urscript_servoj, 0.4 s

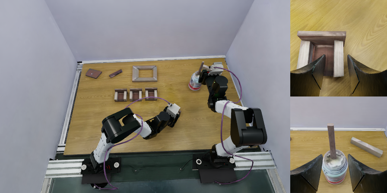R joints 0 87 39 48 -2 0, 461 -303 207, 100 3 -2, 3 -100 1, 46. L joints -63 119 50 50 -15 -5, 272 -122 36, 65 -69 -32, -72 -69 0, 40. Camera -171 49 970, 53 0 -85, -4 -100 -2
servoj([-0.0081, 1.5234, 0.6809, 0.8404, -0.0414, 0.0038]) # right
rq_move(112) # right
servoj([-1.1077, 2.0855, 0.8674, 0.8769, -0.2646, -0.0819]) # left
rq_move(132) # left

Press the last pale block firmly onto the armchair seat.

servoj([-1.1157, 2.0850, 0.8367, 0.8955, -0.2684, -0.0820]) # left
rq_move(130) # left
